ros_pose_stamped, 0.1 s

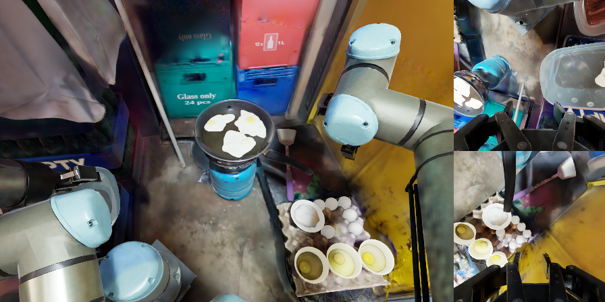R 548 -33 473, 17 -25 -95, 98 12 14, 39. L 56 414 498, 42 18 -89, -76 61 -24, 69. Camera 71 3 1005, 42 34 -84, 63 -78 0
right_pose: {position: {x: 0.5484, y: -0.0328, z: 0.4732}, orientation: {x: 0.662, y: 0.734, z: -0.038, w: 0.147}}
right_gripper: {position: 0.0388}
left_pose: {position: {x: 0.0564, y: 0.4141, z: 0.4983}, orientation: {x: -0.442, y: 0.866, z: -0.017, w: 0.236}}
left_gripper: {position: 0.0694}

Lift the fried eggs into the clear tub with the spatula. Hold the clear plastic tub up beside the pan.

right_pose: {position: {x: 0.5565, y: -0.0227, z: 0.4656}, orientation: {x: 0.687, y: 0.712, z: -0.038, w: 0.139}}
right_gripper: {position: 0.0390}
left_pose: {position: {x: 0.0515, y: 0.4226, z: 0.4940}, orientation: {x: -0.462, y: 0.854, z: -0.001, w: 0.238}}
left_gripper: {position: 0.0696}
